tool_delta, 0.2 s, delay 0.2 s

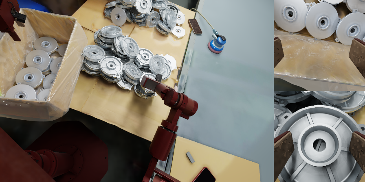R 214 647 358, 3 78 63, 96 16 -25, 62. L -390 538 477, 0 100 -2, 13 -2 -99, 74. Camera 759, 18 89 41, 98 -20 0

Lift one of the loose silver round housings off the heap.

R498500507500500500460 L499500499500500500500
